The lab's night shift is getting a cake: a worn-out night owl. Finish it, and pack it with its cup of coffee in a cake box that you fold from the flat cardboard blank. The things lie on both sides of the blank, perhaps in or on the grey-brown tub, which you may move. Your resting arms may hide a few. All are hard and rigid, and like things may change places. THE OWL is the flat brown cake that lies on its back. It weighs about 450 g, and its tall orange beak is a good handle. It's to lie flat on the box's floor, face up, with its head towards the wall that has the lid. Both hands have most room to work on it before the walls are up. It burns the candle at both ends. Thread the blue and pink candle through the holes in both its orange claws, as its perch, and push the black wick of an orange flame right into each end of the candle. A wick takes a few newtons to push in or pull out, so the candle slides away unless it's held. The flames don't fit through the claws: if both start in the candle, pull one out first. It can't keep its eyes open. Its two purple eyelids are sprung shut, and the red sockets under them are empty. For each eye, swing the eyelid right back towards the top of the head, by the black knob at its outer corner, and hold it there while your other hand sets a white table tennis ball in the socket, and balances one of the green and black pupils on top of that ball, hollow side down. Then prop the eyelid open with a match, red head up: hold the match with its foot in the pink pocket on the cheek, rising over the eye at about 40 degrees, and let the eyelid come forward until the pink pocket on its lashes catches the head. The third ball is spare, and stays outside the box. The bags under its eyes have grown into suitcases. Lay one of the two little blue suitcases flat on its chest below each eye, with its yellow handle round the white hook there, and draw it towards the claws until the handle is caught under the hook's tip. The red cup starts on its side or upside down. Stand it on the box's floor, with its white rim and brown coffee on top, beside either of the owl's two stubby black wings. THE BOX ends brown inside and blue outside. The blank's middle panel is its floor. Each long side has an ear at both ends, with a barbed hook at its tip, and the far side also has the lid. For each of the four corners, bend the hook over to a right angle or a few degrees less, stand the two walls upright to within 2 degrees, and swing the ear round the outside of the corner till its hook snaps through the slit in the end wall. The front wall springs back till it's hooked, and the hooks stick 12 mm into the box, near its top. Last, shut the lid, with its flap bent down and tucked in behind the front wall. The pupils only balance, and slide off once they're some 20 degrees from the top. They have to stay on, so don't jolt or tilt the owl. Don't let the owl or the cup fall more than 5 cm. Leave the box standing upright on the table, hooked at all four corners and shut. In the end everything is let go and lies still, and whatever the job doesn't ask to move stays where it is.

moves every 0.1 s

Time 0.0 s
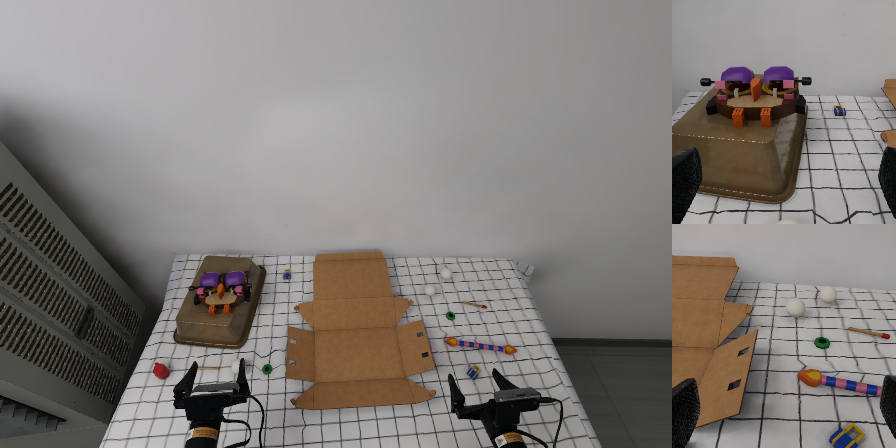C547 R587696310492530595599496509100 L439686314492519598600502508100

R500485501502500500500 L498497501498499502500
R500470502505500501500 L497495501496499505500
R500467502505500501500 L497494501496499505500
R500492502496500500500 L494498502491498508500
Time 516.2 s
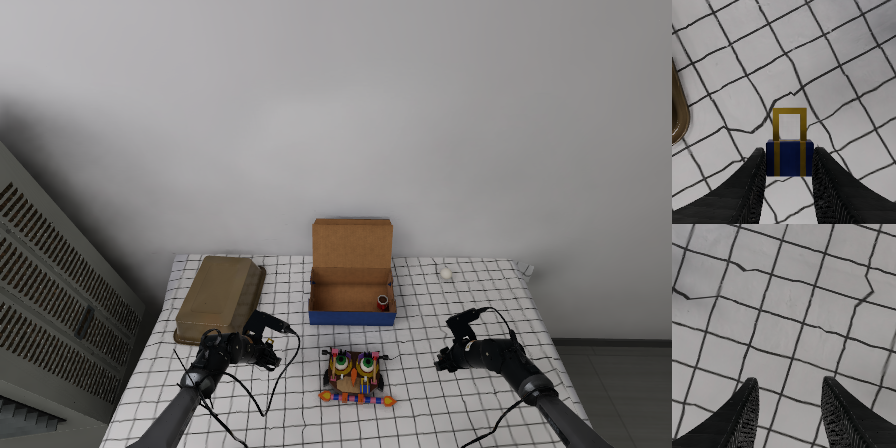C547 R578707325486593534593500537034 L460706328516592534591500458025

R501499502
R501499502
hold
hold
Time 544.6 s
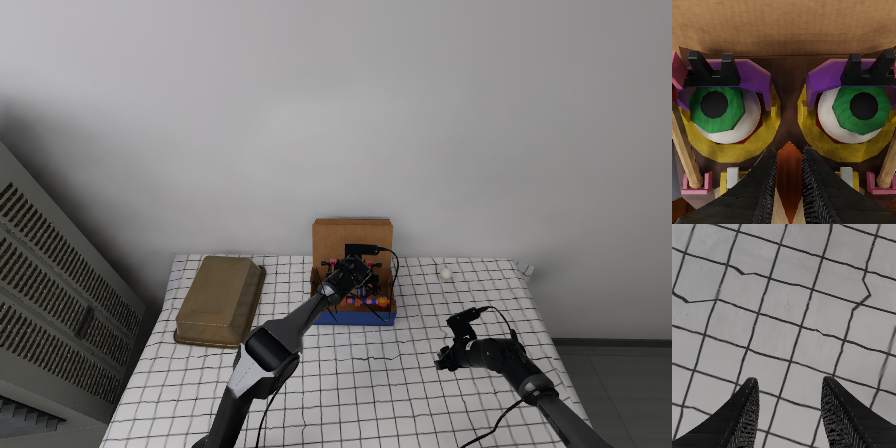C547 R578707326486593535593500537034 L517700378502589546600500496014

L499502502502499498490
L500502502
L500502502
L500503502
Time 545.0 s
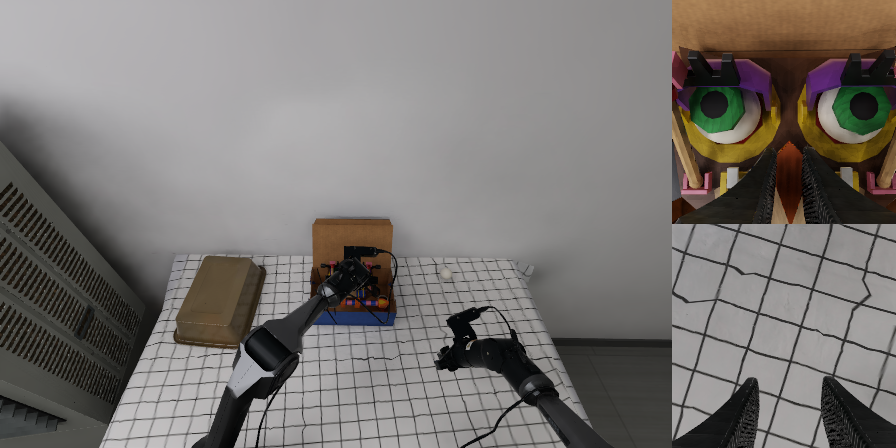C547 R578707326486593535593500537034 L517703378502589546600500496014

L500501502
L501502501
L502502501
L503503501
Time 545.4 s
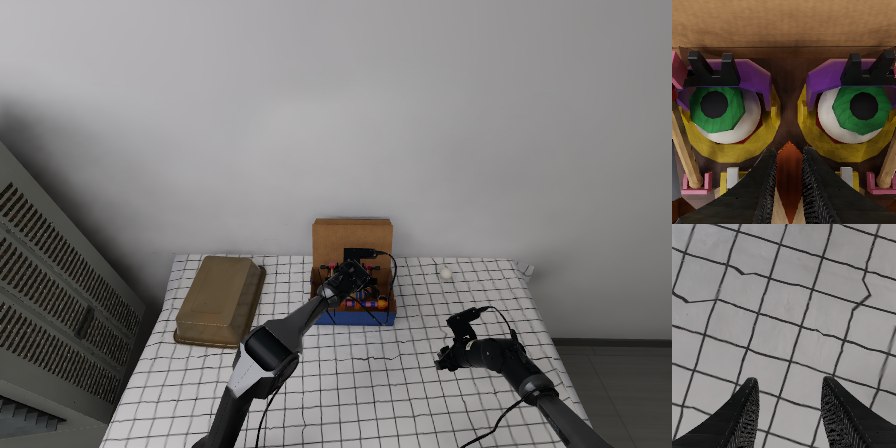C547 R578707326486593535593500537034 L517704378502589546600499497014

L503504500
L502506500
L501507501
L501507501
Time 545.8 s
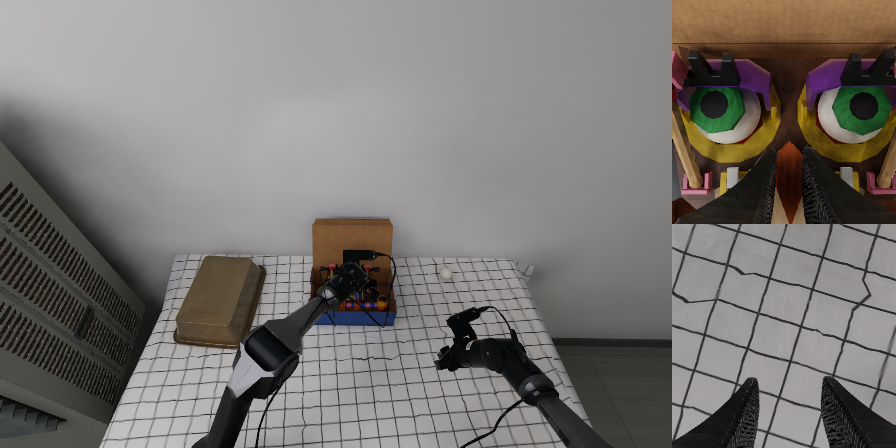C547 R578707326486593535593500537034 L517706378502589546600499497014

L502507501
L502507501
L501509501
L502511500
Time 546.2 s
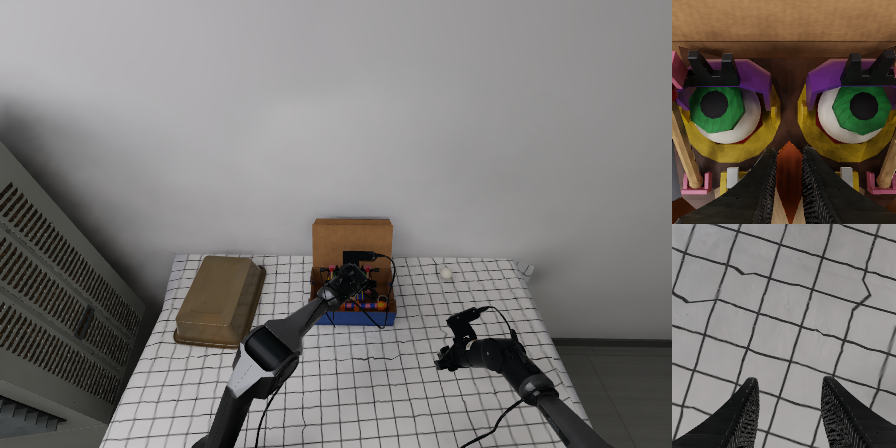C547 R578707326486593535593500537034 L517708378502588547600499497014

L502511500
L502511500
L502511500
L502510500
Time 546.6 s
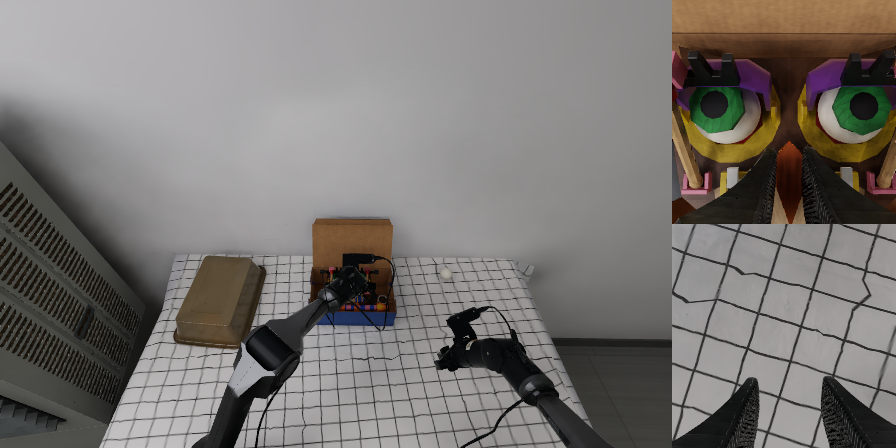C547 R578707326486593535593500537034 L517711378502588547600499498014

L502510500
L502511500
L502510500
L502511499
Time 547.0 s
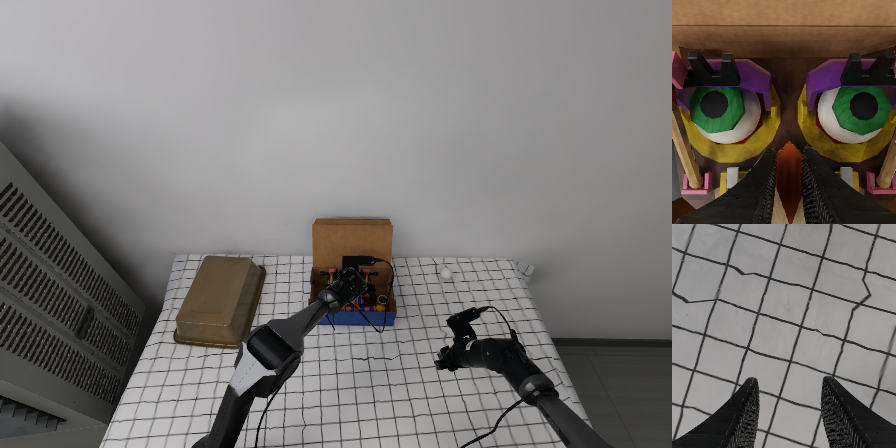C547 R578707326486593535593500537034 L517713378502588547600499498014

L502511499
L502510499
L502511499
L503511499
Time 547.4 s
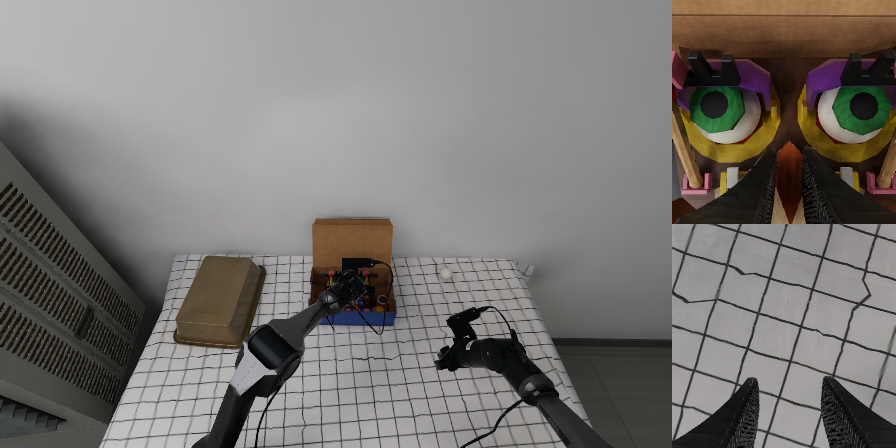C547 R578707326486593535593500537034 L516716378502588547600499498014

L503511499
L503511499
L503512499
L503511499
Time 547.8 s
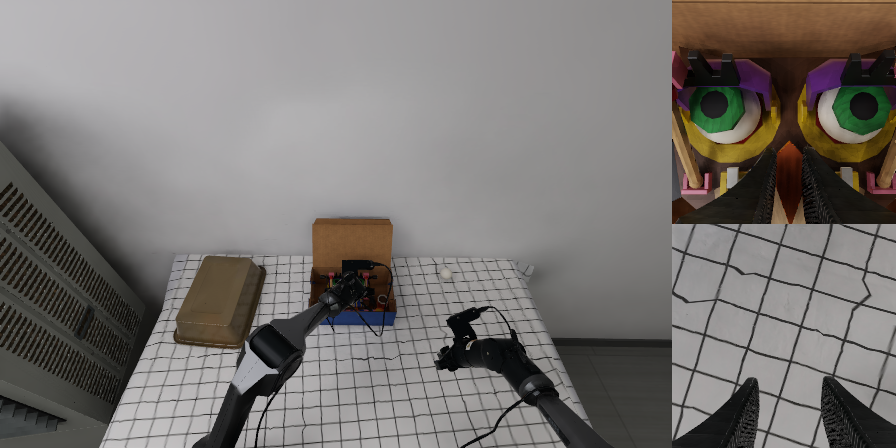C547 R578707326486593535593500537034 L516718378502588547600499498014

L503511498
L503511498
L503509498500501500490
L503510498
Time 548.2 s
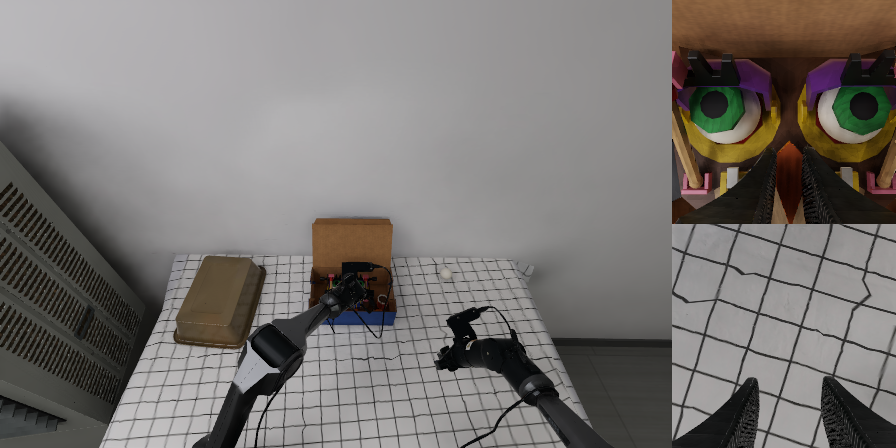C547 R578707326486593535593500537034 L516721378502588547600499498014

L503510498
L503510498
L502511498
L502511498
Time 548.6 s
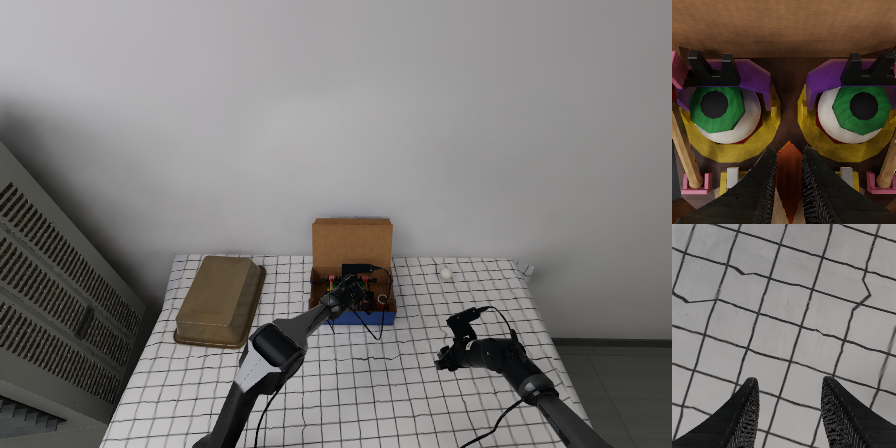C547 R578707326486593535593500537034 L516723378502588547600499498014

L503511498
L503511498
L503511498
L503510498
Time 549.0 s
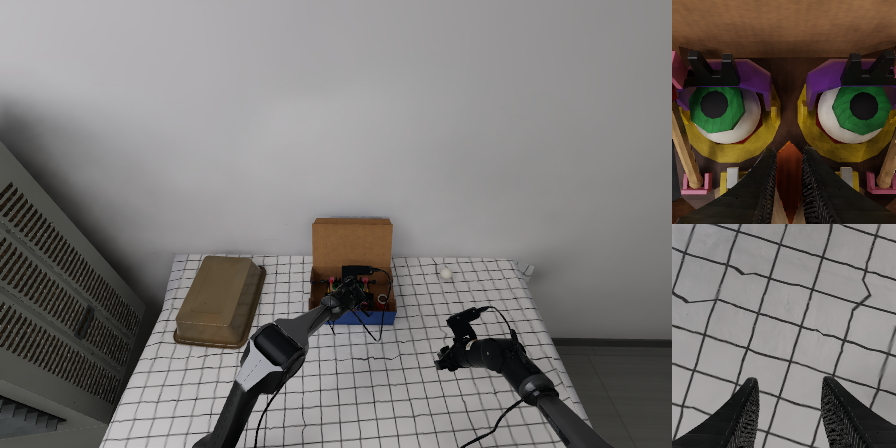C547 R578707326486593535593500537034 L516725378502588548600499498014

L500500500
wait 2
L501501499
L501502498
L501503498
L501505497
L500506496
L500507496
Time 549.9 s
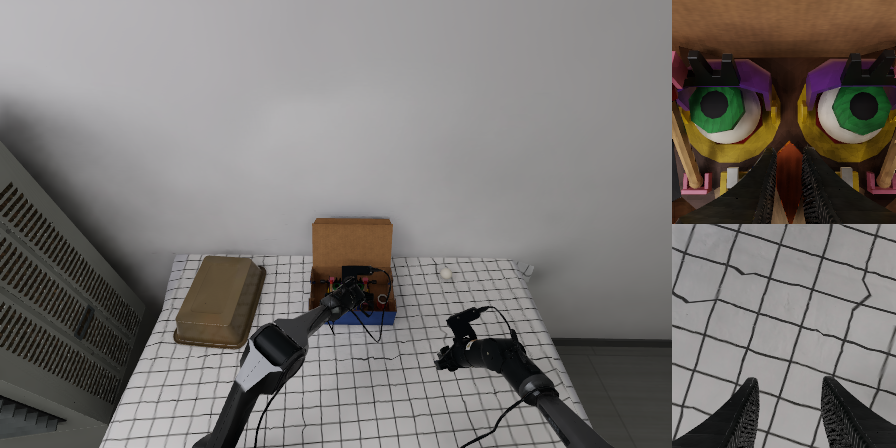C547 R578707326486593535593500537034 L516725378502588548600499497014

L499509496
L498509496
L498509497
L498509497499499501514
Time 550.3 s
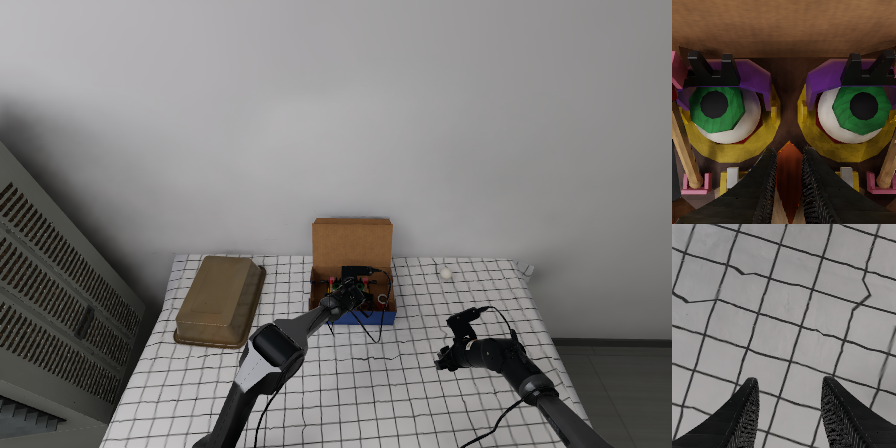C547 R578707326486593535593500537034 L516724378503587548600498497015

L499509497499499501511
L499509497499499501508
L497512495
L496514493496499502500
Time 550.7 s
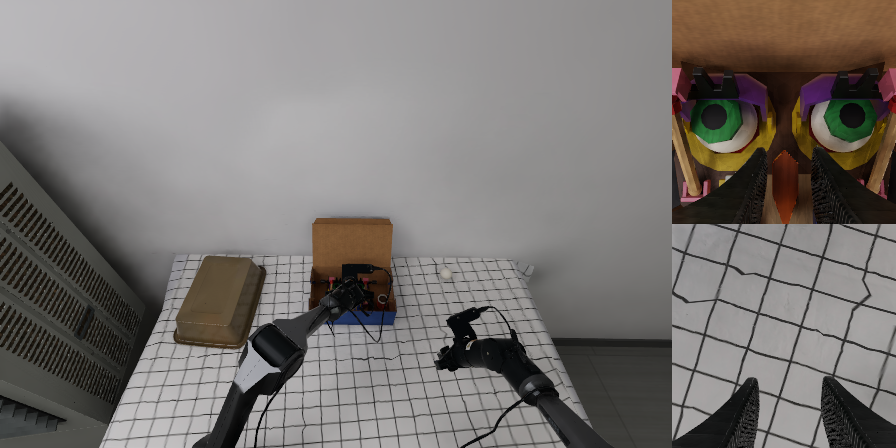C547 R578707326486593535593500537034 L517723379504586551600497496024

L495515492496499502500
L495515492496499502500
L495516492496499502500
L495517492496499503500
L495517492496499503500
L494518491495499503500
L494518491495499503500
L494518491495499503500
L494518491495498503500
L494518491495498503500
L494518491495499503500
L494518491495499503500
L494518491495499503500
L494518491495498503500
L494518491495498503500
L494517492496499502500
L494517492496499503500
L495517492496499503500
L495516492496499502500
L495516492496499502500
L495516492496499503500
L495516492496499502500
L495516492496499502500
L495516492496499502500
L495516492496499502500
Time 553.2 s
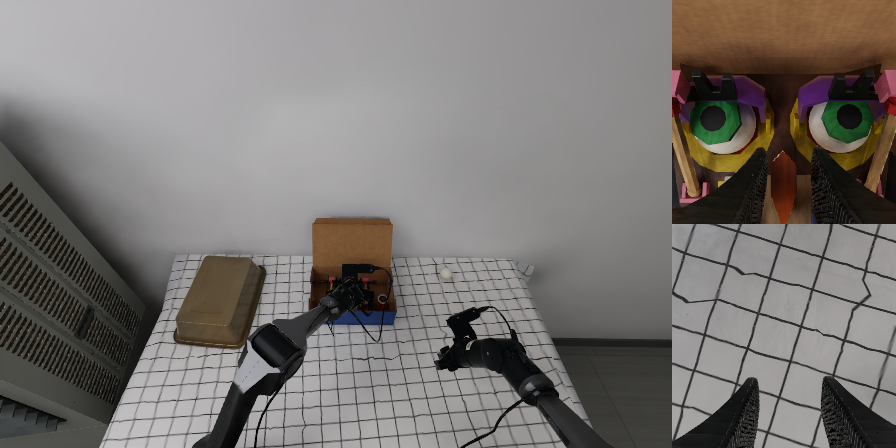C547 R578707326486593535593500537034 L517722379505586551600497496024

L495515493496499502500
L496513494497499502500
L497510496497499502500
L498509496497499501500
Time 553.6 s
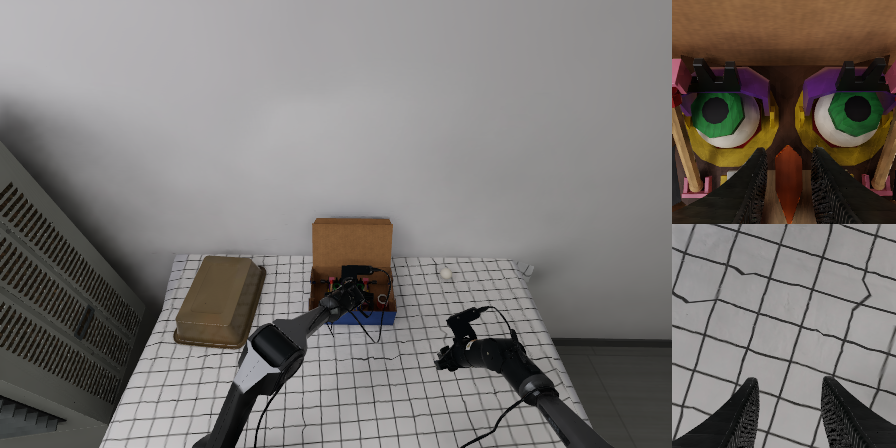C547 R578707326486593535593500537034 L517724378504586550600498496024

L498509496498499501500
L497508496
L497508497
L498508497
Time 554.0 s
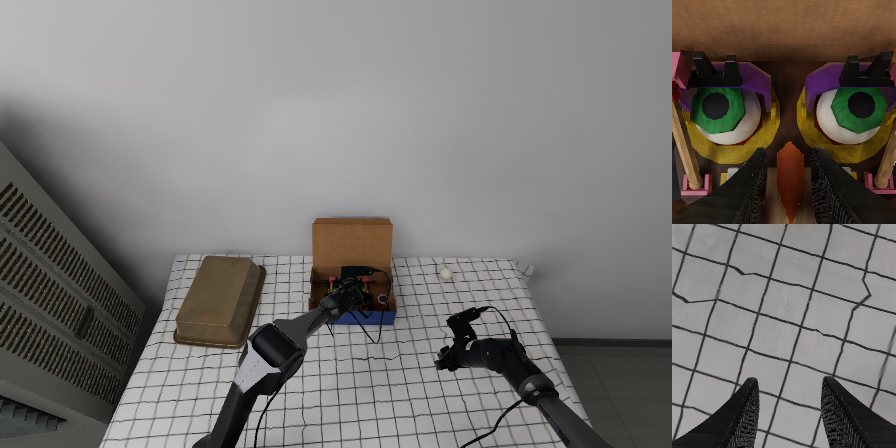C547 R578707326486593535593500537034 L516724378504587550600497497024

L499506498
L498506498
R490502511498504497500 L498498492498499502500
R481504522496508494500 L497490487497499502500
R480505525495510493500 L497488484497499502500
R478505526498511493495 L497482486497499502500
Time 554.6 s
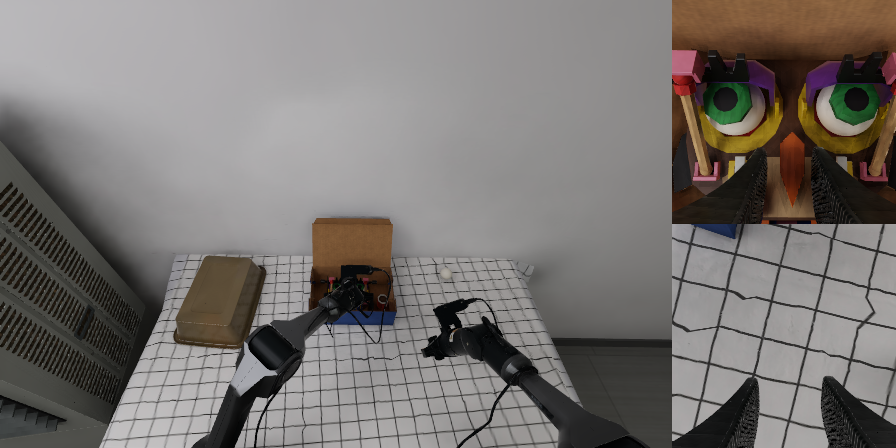C547 R573707333493594533595497530033 L516720376503587549600498498024

R474507524500510492495 L498478488
R473507523501510493492 L498478490
R471506523503510493492 L497478494498499500508
R468505522505510494492 L495480496498497498508
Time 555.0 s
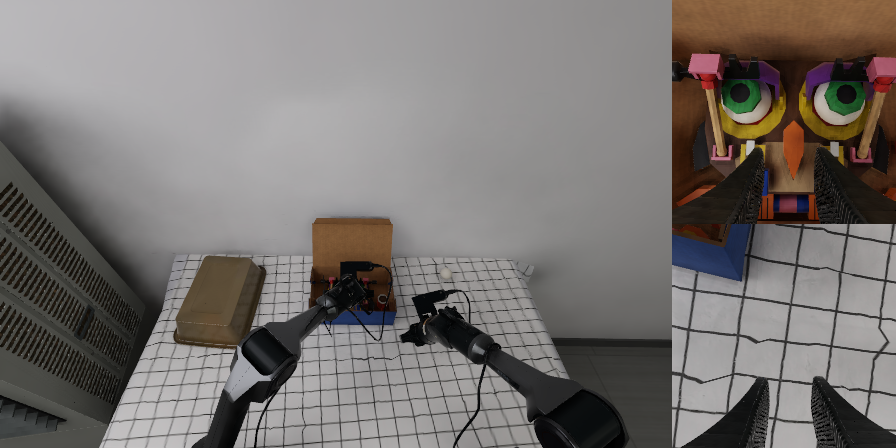C547 R563709341503594535597489520022 L516714374503588548600498499029

R468505520506509495492 L493483497497496498500
R467505518508508496492 L489490500496492496500
R466504516509507497492 L486496502495489494500
R466504514509507498494 L484500503495487493500
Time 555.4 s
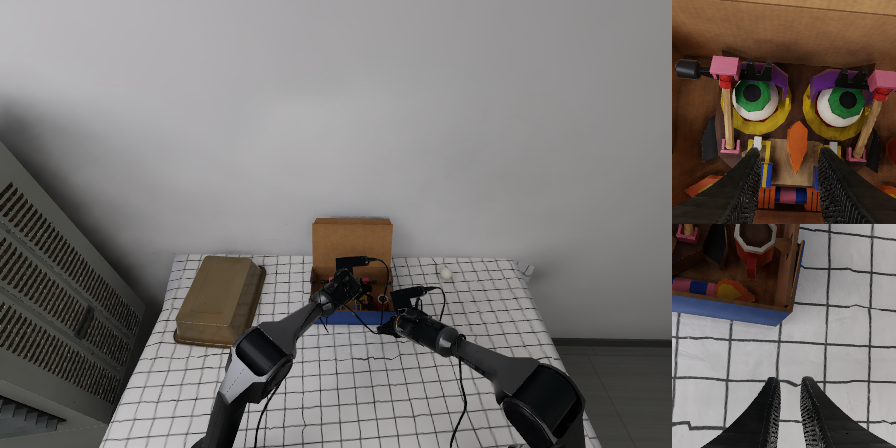C547 R551711348508590543598485511010 L513710374504589546600493506031

R464503513509506499495 L484500503494486492500
R463503511510506500495 L485500502494486491500
R464503509510505500495 L486499501494487491500
R463503507510505501500 L487499501494487491500
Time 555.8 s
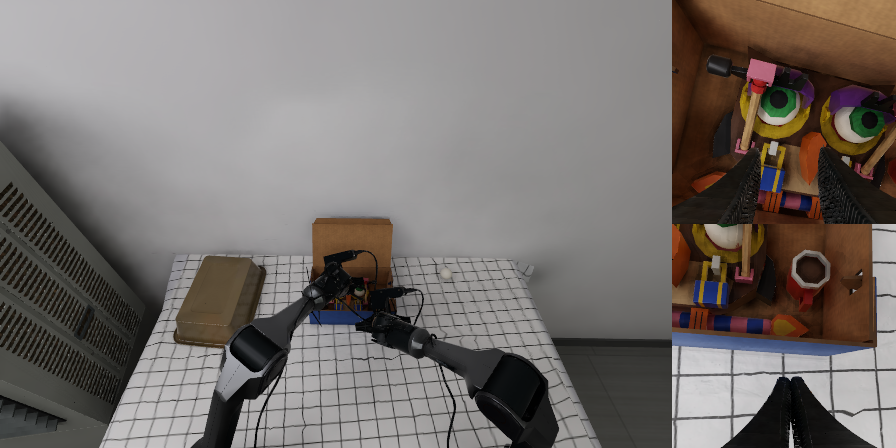C547 R537712352510585552599486504000 L509710376506591542597484520031

R462502505511504502500 L487499501494486491500
R463502504511504502500 L488500501494487492500
R462502502511503504500 L488499501494486491500
R461502501511503504500 L489498501494487491500
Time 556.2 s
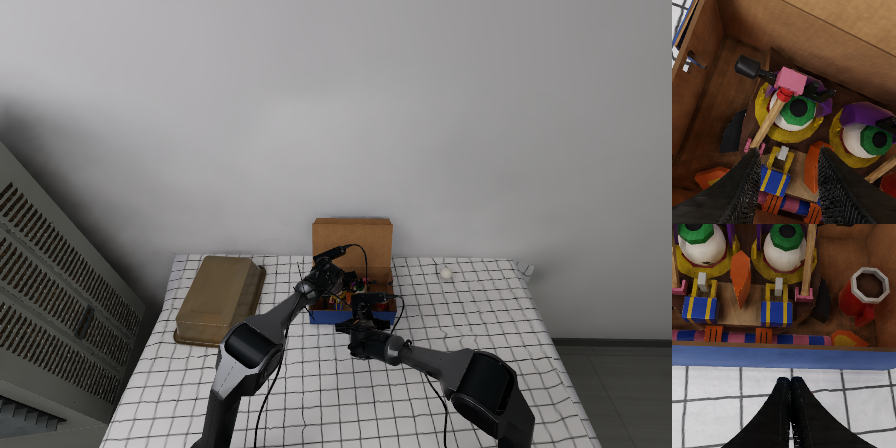C547 R524714354508579561600491500000 L505710377509592538591477534031

R462501499511502505500 L490498501494487491500
R462501497510502506500 L490497501494487491500
R461500495510501506500 L491497501494487490500
R463500494510501506500 L491497501495487490500
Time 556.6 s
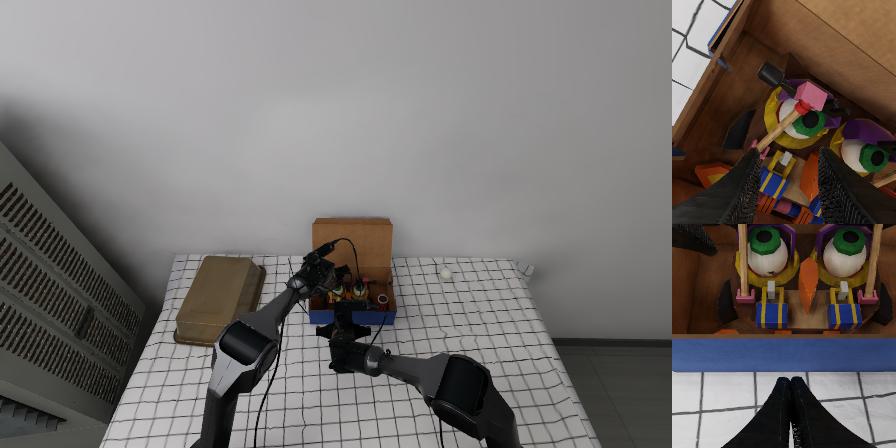C547 R510715353502573568600499499000 L502710379513593535583470548031

R476499496508501504500 L491496502494486489500
R490498499505501501500 L490496502493484487500
R500498501503501499500 L490496502493483486500
R503497502502501498500 L490495503492482485500
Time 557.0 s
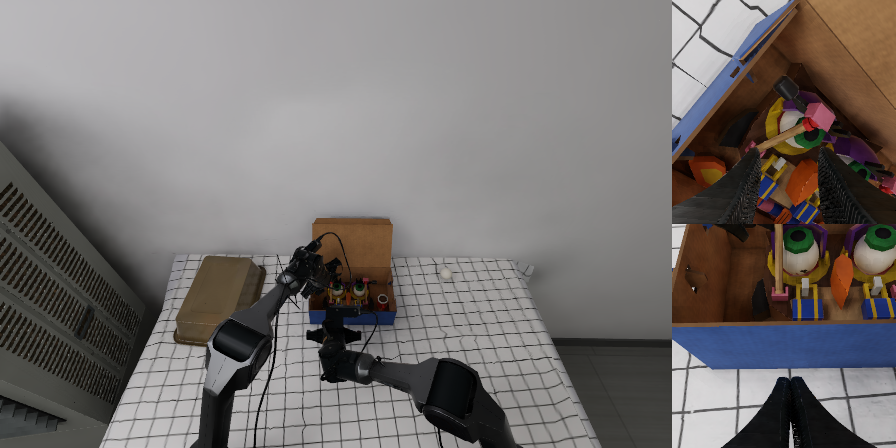C547 R505716351499570571600502499000 L499709380520592532568463563031

R503498502 L491494503492482485500
R503498501 L492494503492482485500
R503498501 L494494503492483485500
R504498501 L495494503492483484500
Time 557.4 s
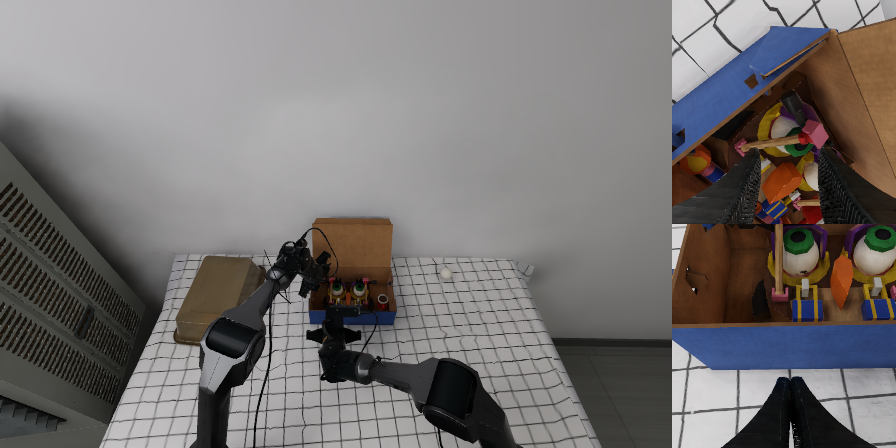C547 R505716351499570571600502499000 L496707383528591531548459578031

R503498502 L496494503492485485500
R503498502 L496494503493486486500
R503498501 L497494502494489488500
R504499501 L498495503494490489500
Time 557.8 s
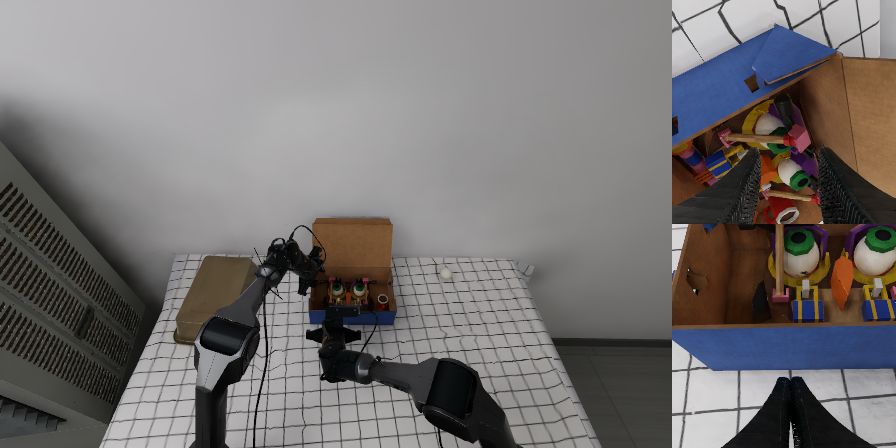C547 R505715351499570571600502499000 L494705385536588530529458586031

R504499501 L499495503494490488500
R504499501 L499495503494490489500
R504499501 L500498501495493492500
R504499501 L501500499496497496500
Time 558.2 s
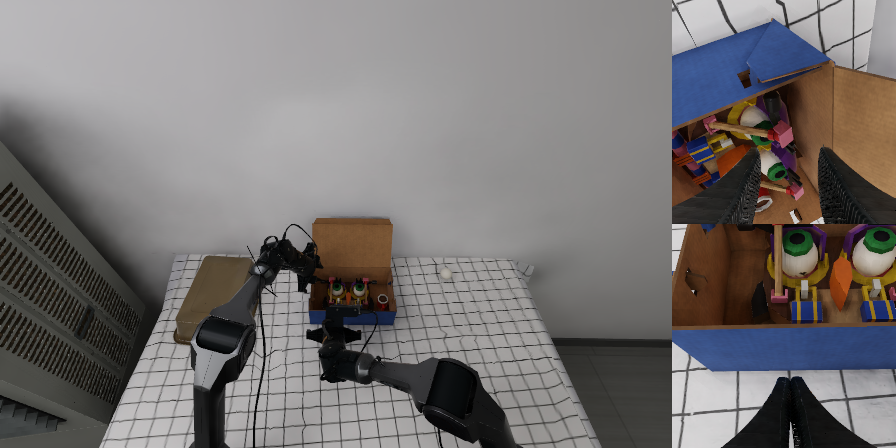C547 R505715352500570571600502498000 L494703386541586531517459590031

R503499501 L501502498497499498500
R502500501 L501503497497500499500
L501503497497500499500
L501503497497500499500
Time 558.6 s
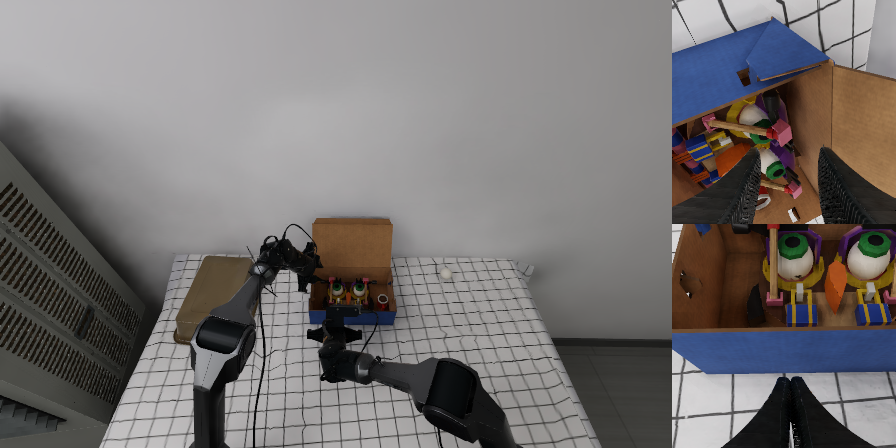C547 R506715352501569572600501498000 L494703386541585531516459590031

L501503497497500499500
L501503497
L501503498
L501503498
L501503499
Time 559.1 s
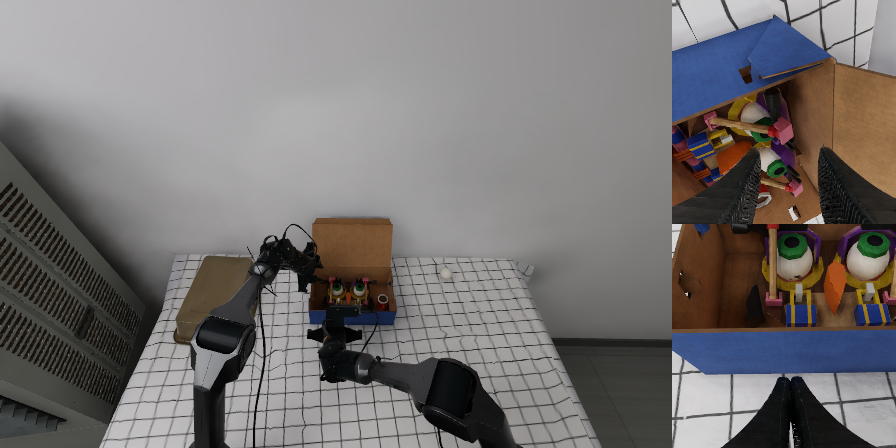C547 R506715352501569572600500498000 L494702386542586531516460590031

L501503499
L501503498
L501504498
L500504498
L500504498
L501504498
L501504498
L500504498
L501504498
L501504498
L500504498
L501504498
L501504498
L501504498
L499501501496495494500
L498498505494490488500
L497496507492487484500
L497495509492486483500
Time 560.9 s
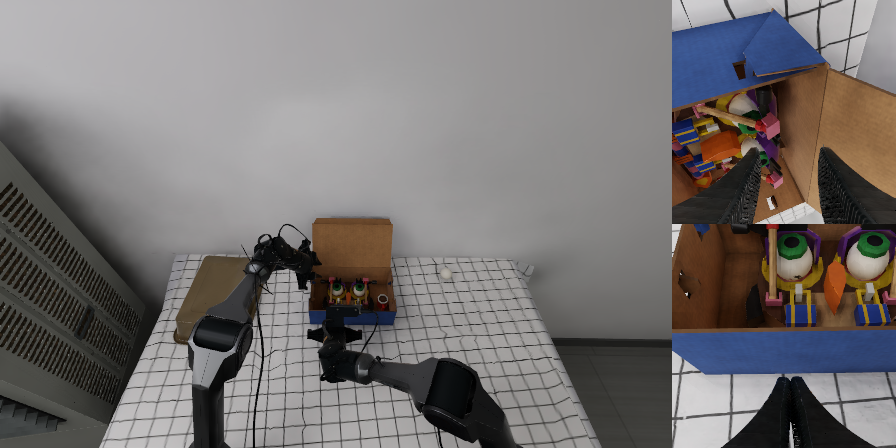C547 R506715352501569572600500498000 L493701388548582532501463593031

L498494509491486483500
L499493510491486482500
L499493510491486482500
L499493510492487481500
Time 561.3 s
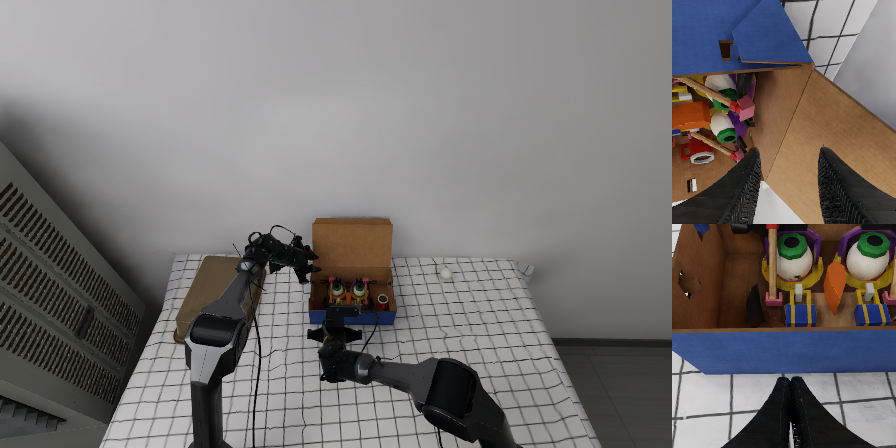C547 R506715352501569572600500498000 L492698392557575534480473594031

L499492511492487481500
L499491511491488481500
L499491512491488481500
L499491513491488480500
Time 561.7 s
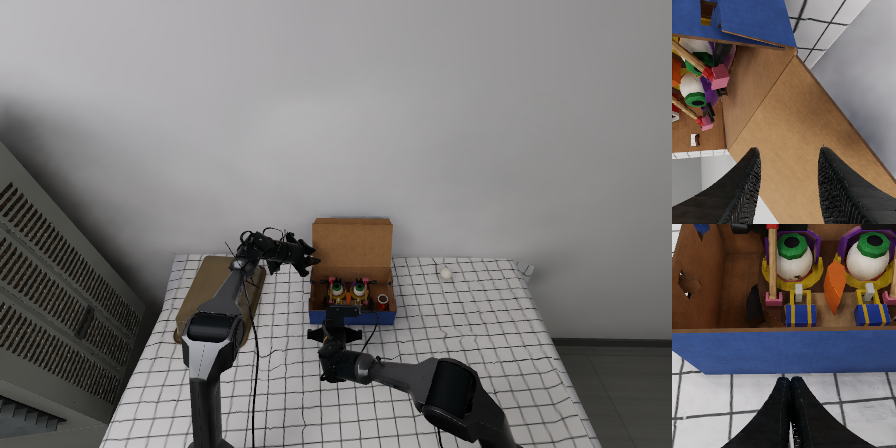C547 R506715352501569572600500498000 L490694397565566538461486591031

L499491513491489480500
L499490513491489480500
L499490513491489479500
L498489513491490479500
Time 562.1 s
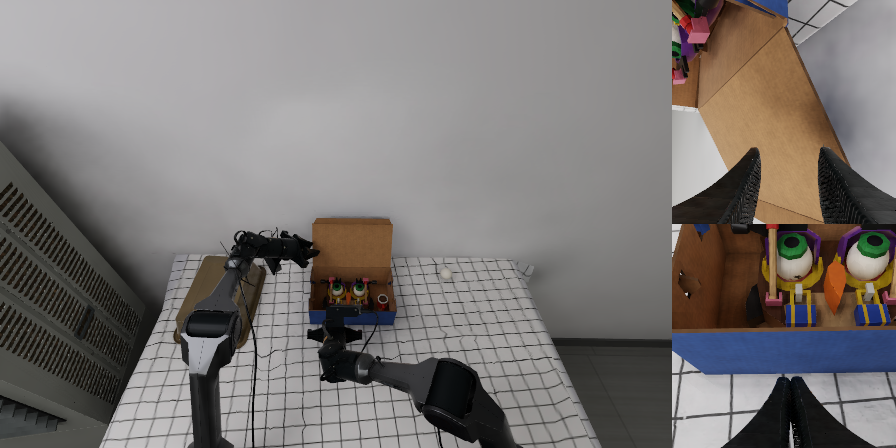C547 R506715352501569572600500498000 L489691402572555543447503585031

L498489513492490479500
L498488513492491479500
L498489513492492479500
L498490511493493481500
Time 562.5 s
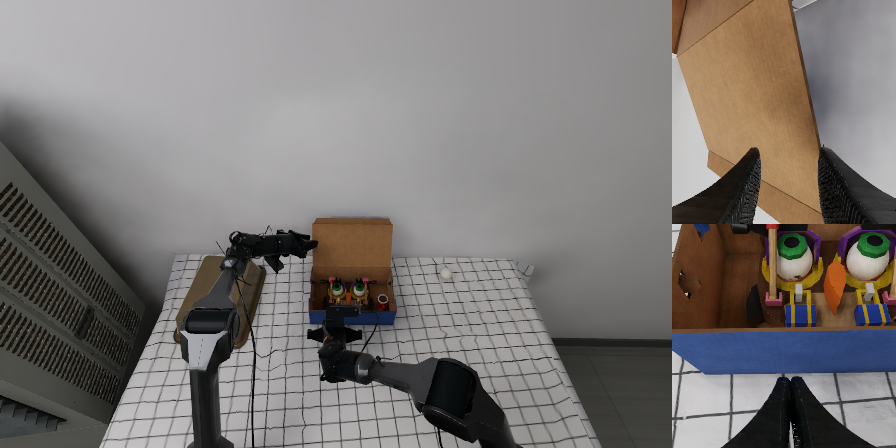C547 R506715352501569572600500498000 L488688407577543548440521577031

L498492509494495484500
L500495505496497489500
L501495504496498491500
L500495504496498491500
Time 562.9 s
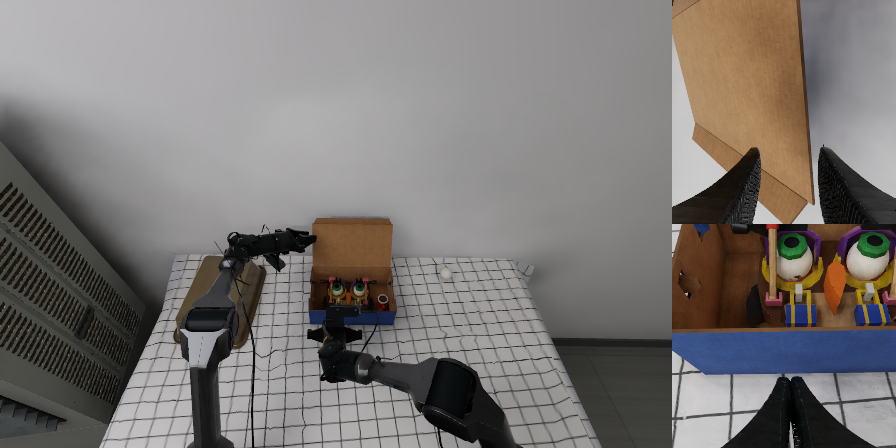C547 R506715352501569572600500498000 L487686409578537550439531573031

L500495505496498489500
L499494505496498488500
L499495504496498490500
L500497502497499493500
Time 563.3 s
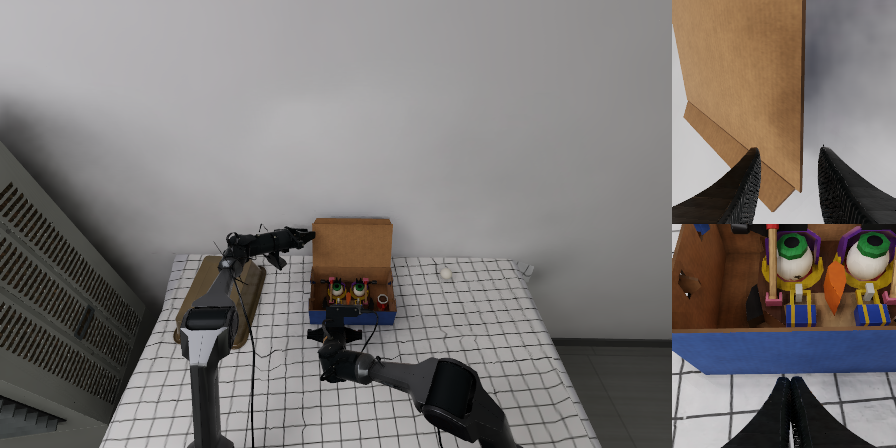C547 R506715352501569572600500498000 L486684411579531552439539569031

L501498500498500496500
L502499499499501497500
L502500499499501497500
L502500499499501497500
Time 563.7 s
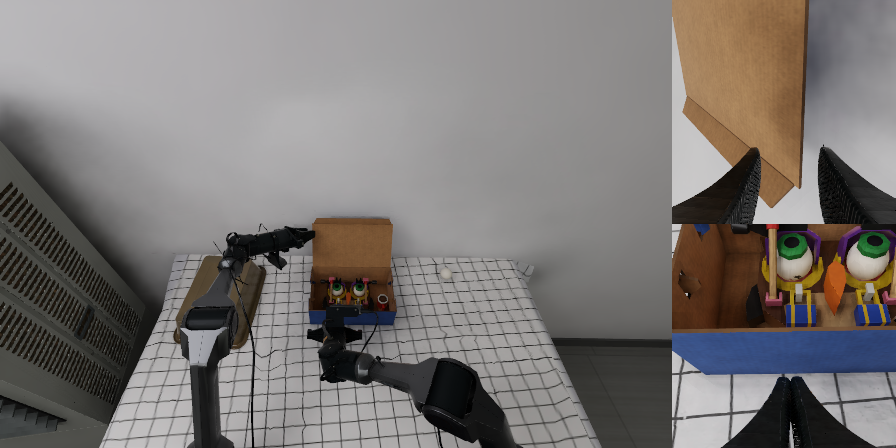C547 R506715352501569572600500498000 L486684411579531553439540568031

L502500499
L502501499
L502501499
L502501498
L501501499
hold
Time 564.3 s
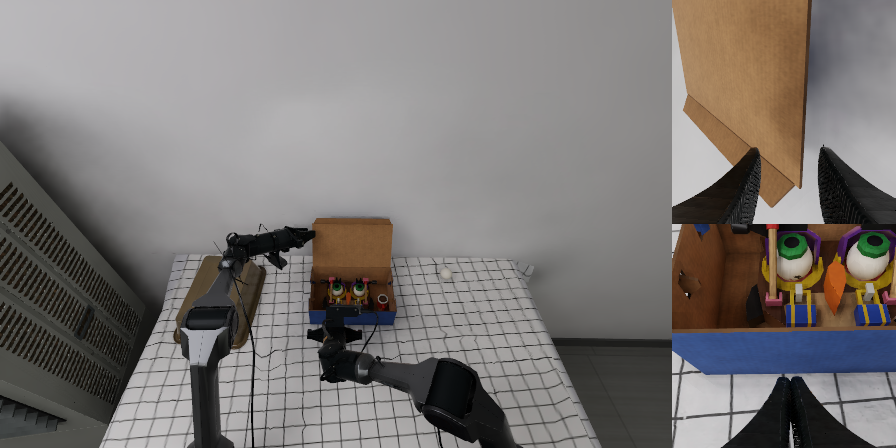C547 R506715352501569572600500498000 L487684411580530553439541568031

hold
hold
hold
hold
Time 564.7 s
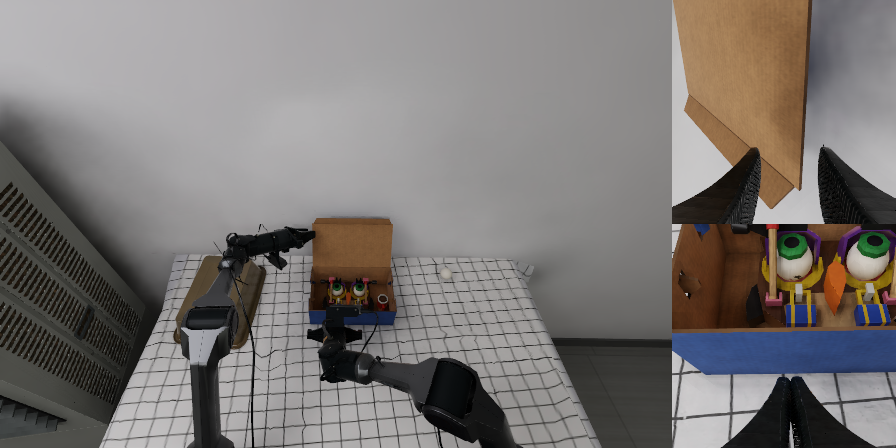C547 R506715352501569572600500498000 L487684411580530552440542568031

hold
hold
hold
R501503504 L506502502500501501500
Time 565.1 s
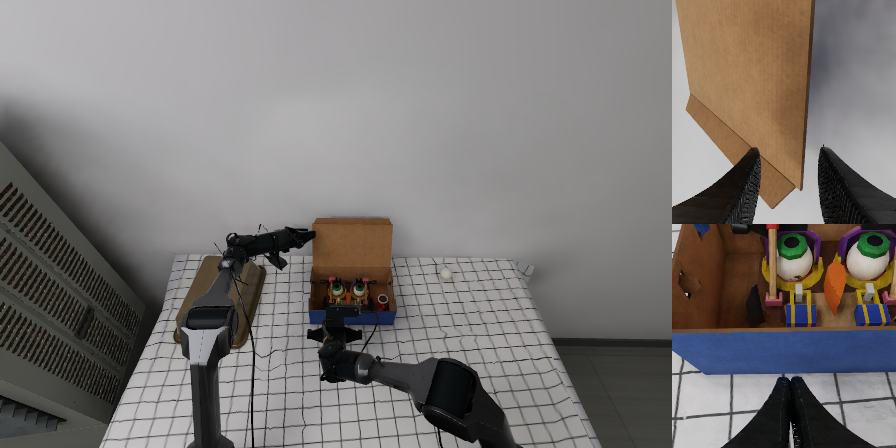C547 R506715352501569572600500498000 L487684411580529552441542569031

R502506509 L511503505
R501506508 L511503504
R501507509 L512505505
R500507509 L513506505
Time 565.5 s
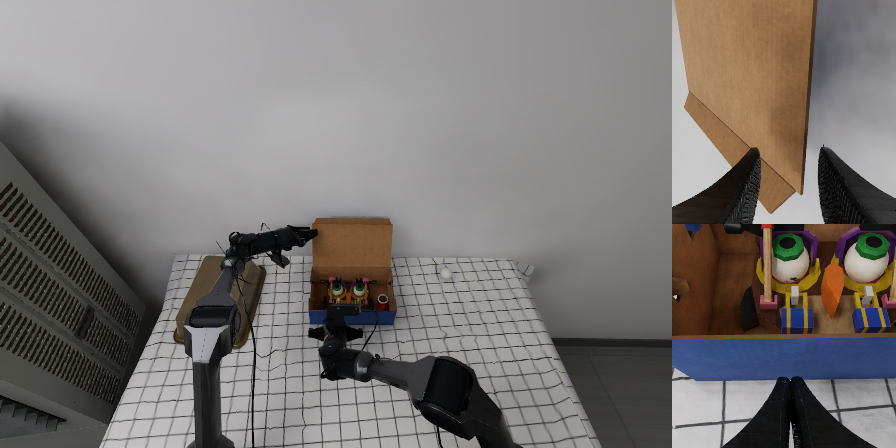C547 R507717354502569572600499498000 L489684413581528551442543569031

R499507508 L512506506
R498505506 L508506505
R498505506 L507505505501500503500
R498505506 L507505505
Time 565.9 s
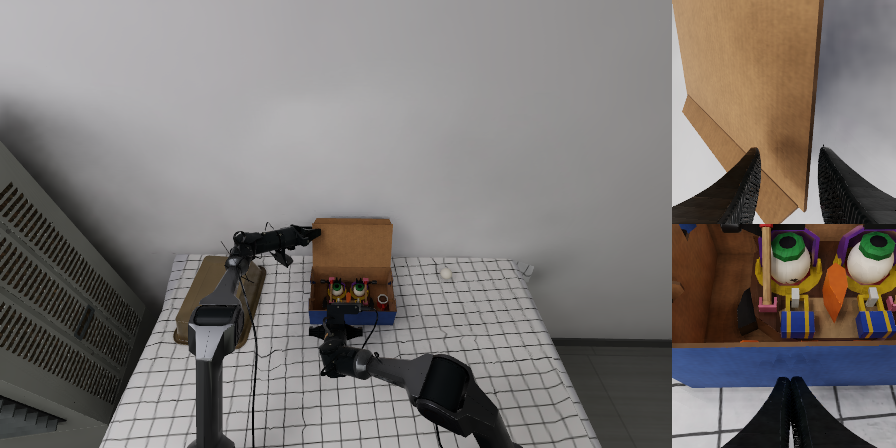C547 R507719356502569572600499498000 L491685414581528551442543569031

R499506507 L509505506
R499506507 L510505506
R499504506 L508505504
R499503504 L505504502
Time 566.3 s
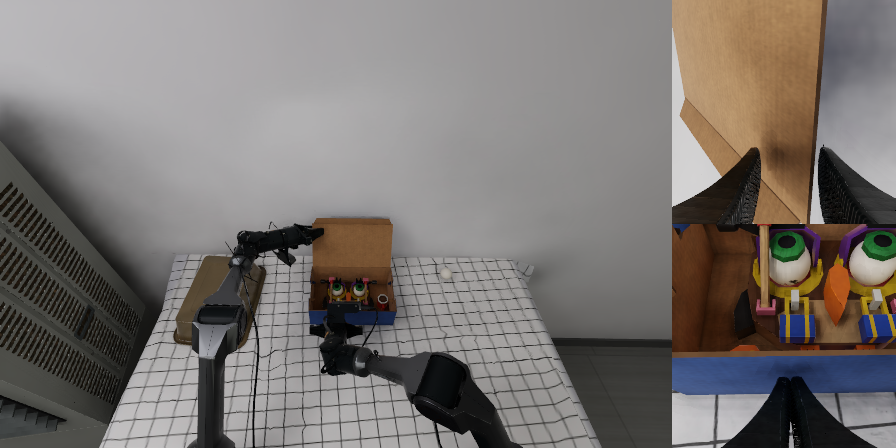C547 R507720358502569572600499498000 L493685415582529550442542570031

R498501502 L502504502
R498501501 L502503502
R498501501 L502503501
R498501501 L502503501
R498501501 L502503501
R498501501 L502503501
L502503501
L502503501
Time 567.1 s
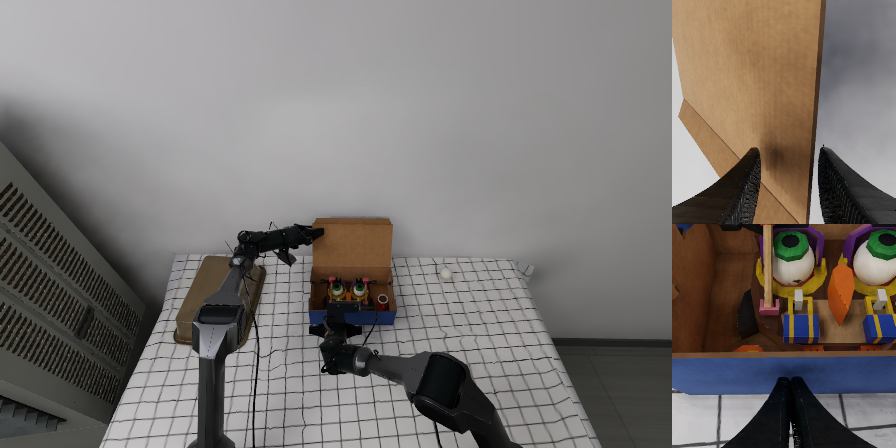C547 R506720358501569572600500498000 L493686416581529551442542570031

L502503501
L501502500
hold
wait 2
L501499496502501501500
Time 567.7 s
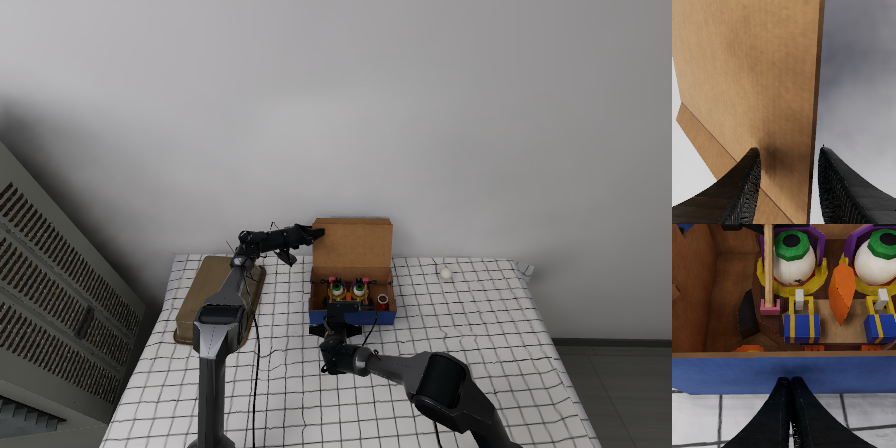C547 R506720358501569572600500498000 L494686416581530551441541569031

L502497493504501502500
L503495490505502503500
L504490489506502503500
L504488488507503503500
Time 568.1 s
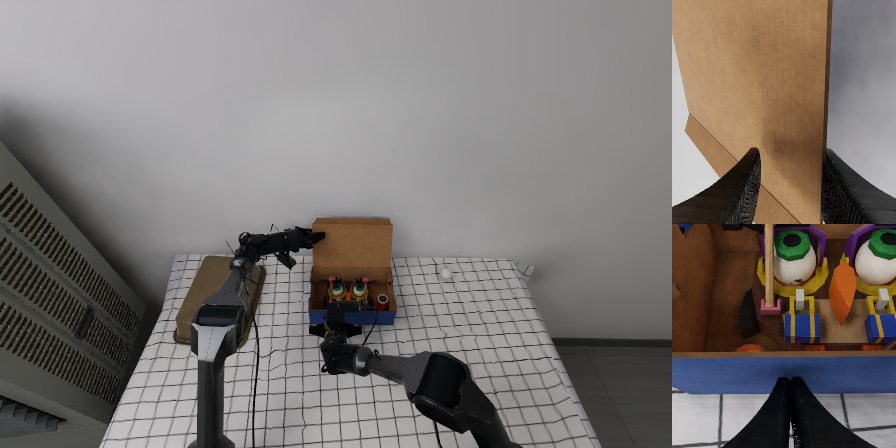C547 R506721358501569572600500498000 L494687413580531551441536572031

L504488486508504504500
L503488482510506506500
L502488478511508508500
L502488475513510509500
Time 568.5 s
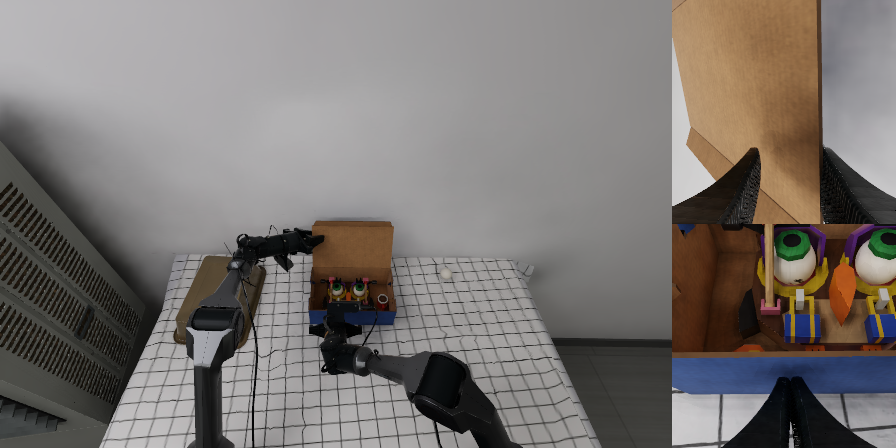C547 R506721358501569572600500498000 L493686409580533551441525577032

L502489473514511510500
L503491472514512510500
L504492471514513510500
L504494470515514510500
